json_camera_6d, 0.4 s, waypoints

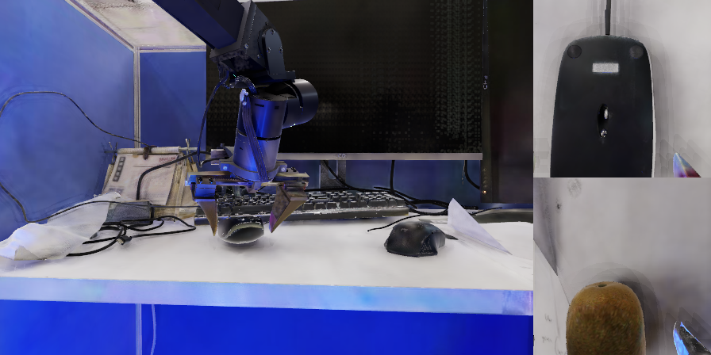R 394 60 409, -41 86 31, 91 42 1, 86. L -32 71 486, -16 89 43, 94 1 33, 83. Camera 120, 1 -100 -4
{"right": {"position": [0.394, 0.060, 0.409], "rotation": [0.123, -0.289, 0.949, 0.905, 0.425, 0.011], "gripper": 0.086}, "left": {"position": [-0.032, 0.071, 0.486], "rotation": [-0.292, -0.459, 0.839, 0.943, 0.011, 0.334], "gripper": 0.083}}

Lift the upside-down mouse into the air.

{"right": {"position": [0.411, 0.023, 0.394], "rotation": [0.125, -0.287, 0.950, 0.906, 0.423, 0.008], "gripper": 0.088}, "left": {"position": [-0.033, 0.078, 0.488], "rotation": [-0.289, -0.454, 0.843, 0.945, 0.006, 0.327], "gripper": 0.040}}
